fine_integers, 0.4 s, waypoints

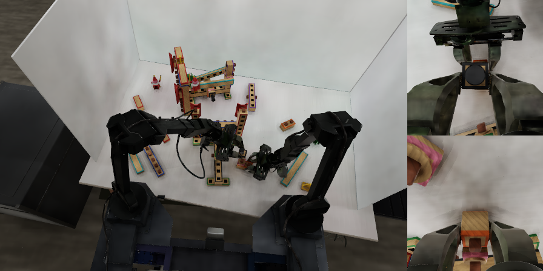R 227 -138 16, 11 49 -86, -97 25 2, 31. L 233 -93 133, -4 -67 -74, -96 22 -15, 31. Camera -197 31 996, 50 3 -87, 7 -100 1
22706,-13828,1603,-16415,21419,4718,3115,23340,-9271,13345,15366,-20489,7534,3090

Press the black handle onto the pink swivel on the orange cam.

22179,-14024,1586,-16432,21545,4746,0,23094,-9378,12130,15281,-20729,7623,0
